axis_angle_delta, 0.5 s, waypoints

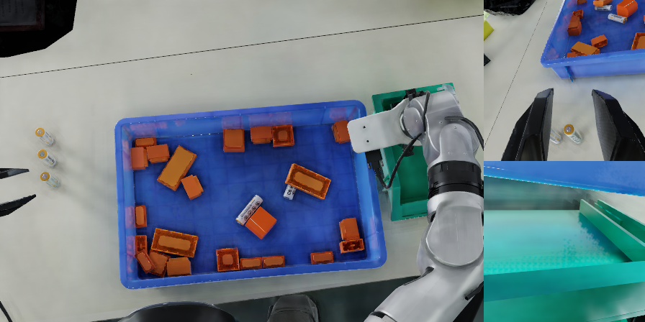R 350 -304 20, 25 2 -97, 95 17 25, 32. L 278 225 136, 29 -89 -36, -92 -16 -35, 29. Camera 75 -42 932, 26 -2 -97, -9 -100 0

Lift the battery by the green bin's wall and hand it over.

right position: 0.1 -0.2 -0.6; rotation: -0.80 -0.10 0.59 1.0; gripper: 0.0
left position: -1.1 -4.8 1.7; rotation: 0.37 -0.55 -0.75 25.2; gripper: 3.0
